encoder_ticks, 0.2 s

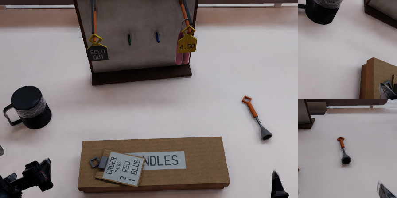R joints -2 2 1 -10 -4 1, 240 -293 115, 97 6 -25, 6 -100 -3, 89. L joints -9 33 16 -17 -1 -35, 250 263 107, 82 -12 -56, 19 -87 46, 89. Camera 4 -1 721, 58 2 -82, 2 -100 -1
2027,2072,2059,1933,2001,2057,89,1943,2419,2235,1856,2036,1652,89

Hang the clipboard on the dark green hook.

2027,2072,2059,1933,2001,2057,89,1878,2582,2362,1773,2067,1435,89
